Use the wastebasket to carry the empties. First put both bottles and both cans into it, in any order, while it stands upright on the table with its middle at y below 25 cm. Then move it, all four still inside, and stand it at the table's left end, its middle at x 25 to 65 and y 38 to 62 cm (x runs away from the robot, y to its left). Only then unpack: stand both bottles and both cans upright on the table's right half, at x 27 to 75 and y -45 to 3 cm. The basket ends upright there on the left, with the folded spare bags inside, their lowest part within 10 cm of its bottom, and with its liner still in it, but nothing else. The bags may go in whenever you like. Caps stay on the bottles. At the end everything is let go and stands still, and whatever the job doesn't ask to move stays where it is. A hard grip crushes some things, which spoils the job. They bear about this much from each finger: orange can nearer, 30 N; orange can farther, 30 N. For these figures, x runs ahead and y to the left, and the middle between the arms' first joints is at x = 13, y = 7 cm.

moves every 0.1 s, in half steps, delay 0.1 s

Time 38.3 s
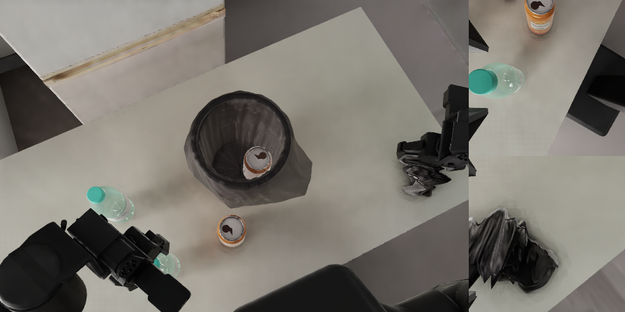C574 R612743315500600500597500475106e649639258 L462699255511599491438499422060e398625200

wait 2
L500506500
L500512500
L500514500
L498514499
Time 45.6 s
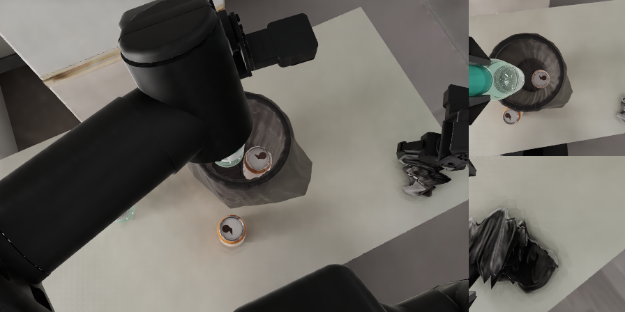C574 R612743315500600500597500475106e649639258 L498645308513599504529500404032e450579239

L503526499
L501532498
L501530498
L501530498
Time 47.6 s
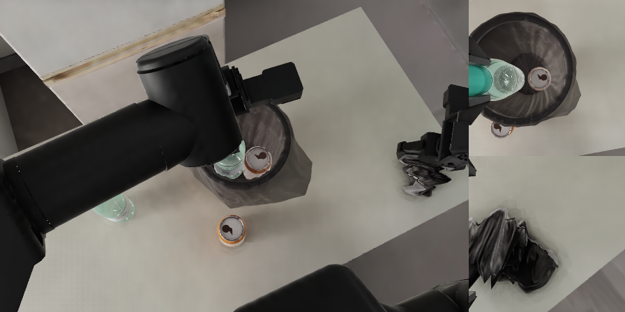C574 R612743315500600500597500475106e649639258 L499674308513599505528501404032e441596251

L500534496
L499532497e491530516
L501532498e491530516
L503530497
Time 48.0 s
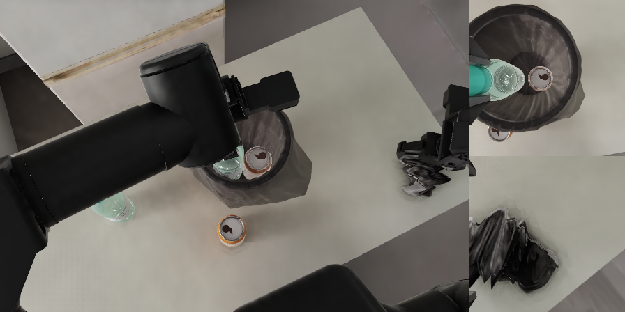C574 R612743315500600500597500475106e649639258 L498680308513599504528500404032e440600253

L503530497
L502532496
L501532498
L502532496
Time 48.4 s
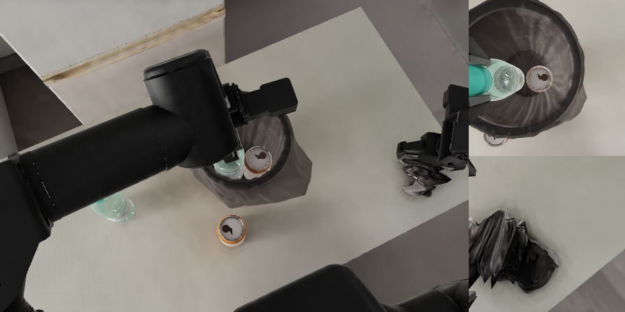C574 R612743315500600500597500475106e649639258 L498685308513599505528501404032e439603255

L501532498
L502534496
L502532496e494530513
L502532496e494532513
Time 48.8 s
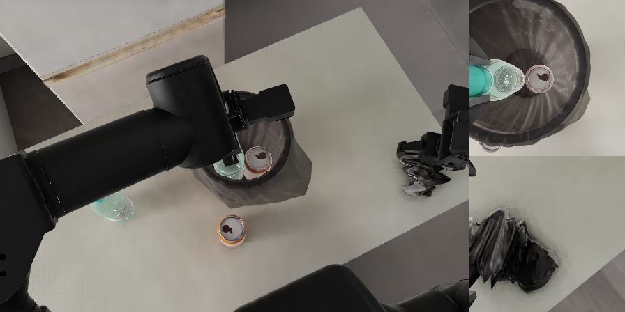C574 R612743315500600500597500475106e649639258 L498691308513599504528500404032e438607256

L503530497
L501530498
L500532500
L499534497
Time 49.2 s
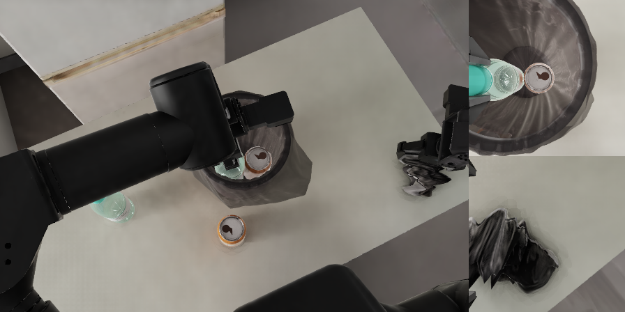C574 R612743315500600500597500475106e649639258 L499697308513599504528500404032e438612258

L499524497
L501518498
L500518500
L501518498e497524507
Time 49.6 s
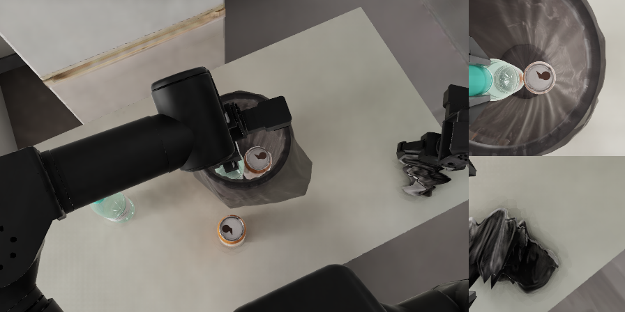C574 R612743315500600500597500475106e649639258 L498701308514599504528500404032e437614259

L501516498e498524505
L503508499498500499514
L502502501500500500512
L500500500500500500509
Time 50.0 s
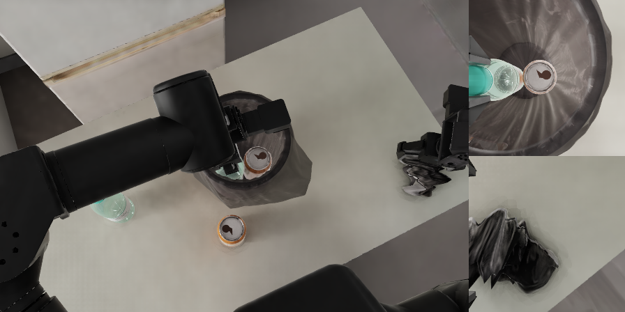C574 R612743315500600500597500475106e649639258 L498703308513599504528500404037e437617260

hold
hold
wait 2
L500478500
L500454500
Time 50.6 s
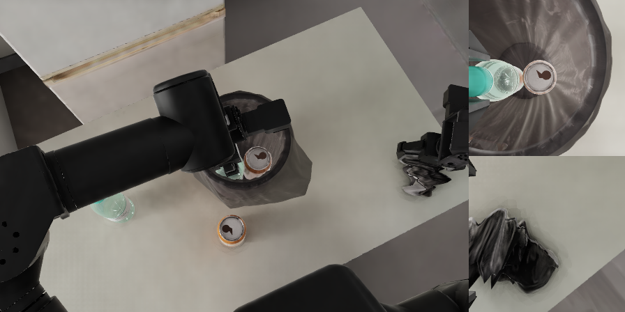C574 R612743315500600500597500475106e649639258 L498702307513599503528499404042e437616259

L498434504
L497428503
L471428496502500501517
L448430490502500501517
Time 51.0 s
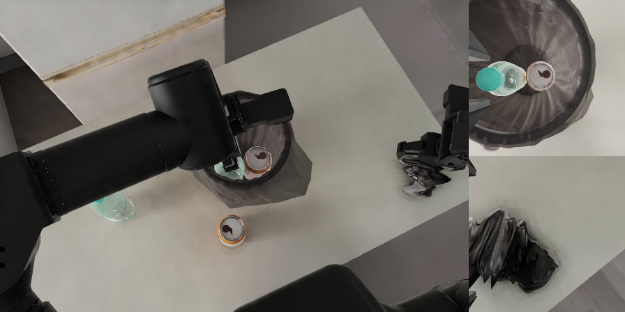C574 R612743315500600500597500475106e649639258 L497691307513599503528499404045e437610257

L459458495502498501512
L485486500
hold
hold
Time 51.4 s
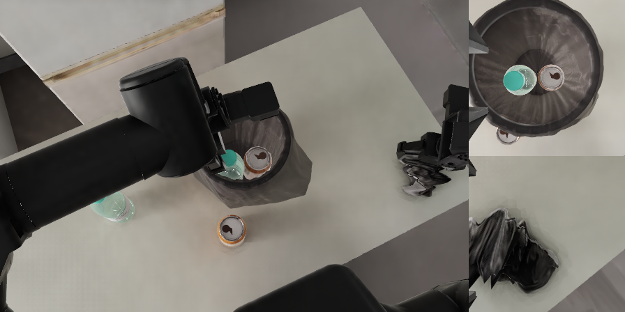C574 R612743315500600500597500475106e649639258 L492684306513599503528499404059e431605251

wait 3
L479502502502498501500e489500491
L423508505503490503500e462498468
L355518505504478506500e431498438
L308528488504468506500e410502411
L294538460500466504500e405510389
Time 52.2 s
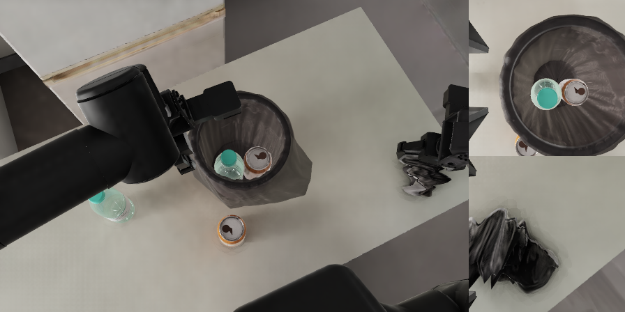C574 R612743315500600500597500475106e649639258 L467687306509599507541503409059e421606240

L312548435498468499500e411522381
L348552423498472495500e426530386
L397548427497478492500e447530404
L443532450498488495500e470522440
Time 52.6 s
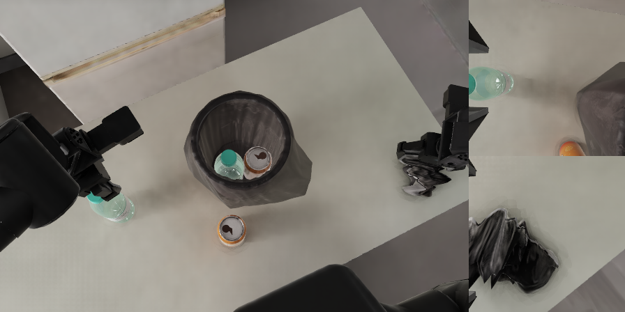C574 R612743315500600500597500475106e649639258 L438696295510599508556501417059e407609222

L479512479e489510475
L497500497
hold
hold
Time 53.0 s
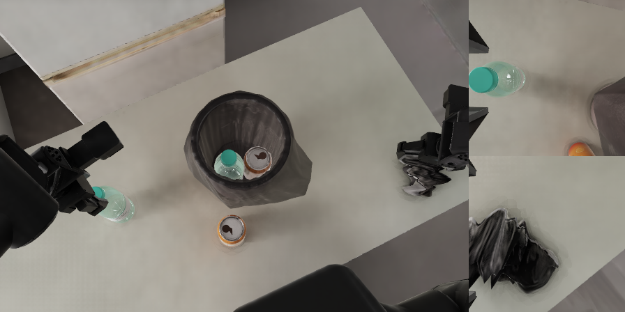C574 R612743315500600500597500475106e649639258 L433698290511599508559500419059e404612216

hold
L500506500
L498510499
L498514499
L498514499
L498514499
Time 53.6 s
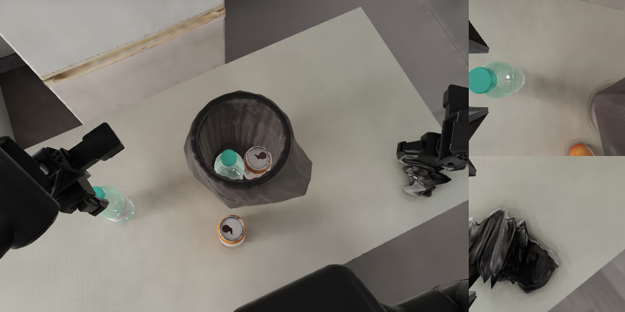C574 R612743315500600500597500475106e649639258 L433700290511599508559500419059e404612216

L498514499
L498512499
L498512499
L498512499
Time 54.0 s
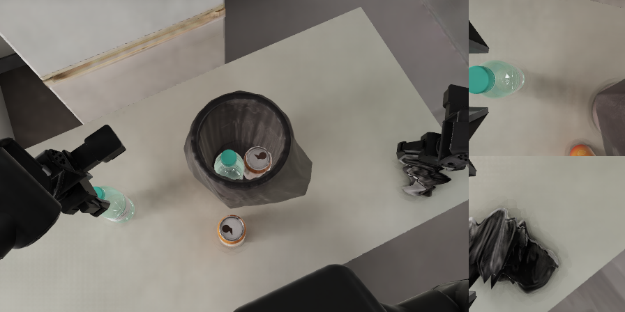C574 R612743315500600500597500475106e649639258 L433702290511599508559500419059e404613217

L498512499
L498512499
L496512498
L496512498
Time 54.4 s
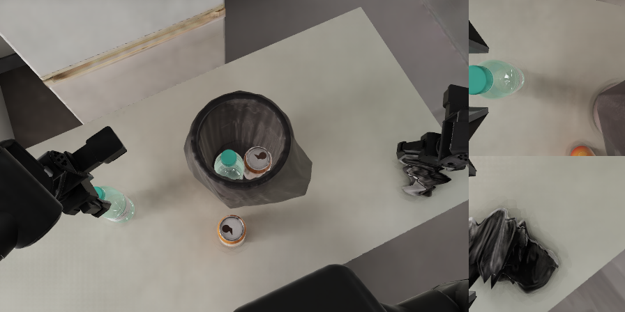C574 R612743315500600500597500475106e649639258 L433704290511599508559500419059e403614217

L498512499
L498510499
L498506499
hold
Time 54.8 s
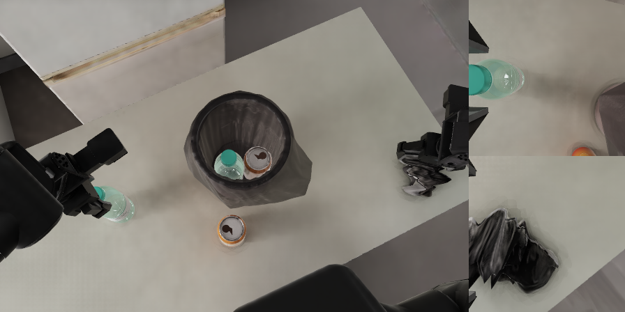C574 R612743315500600500597500475106e649639258 L433705290511599508559500419059e403615217

hold
hold
L498502499500500500463
L500502500500500500463
L500500500498500499473
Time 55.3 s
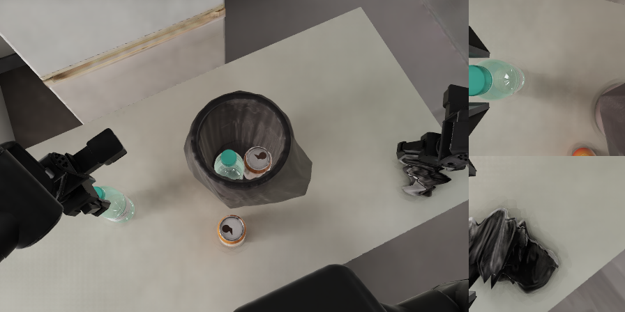C574 R612743315500600500597500475106e649639258 L432706290511599508559500419041e403615217

L500500500498500499490
L500500500500500500490
L500500500500500500490
L501476498
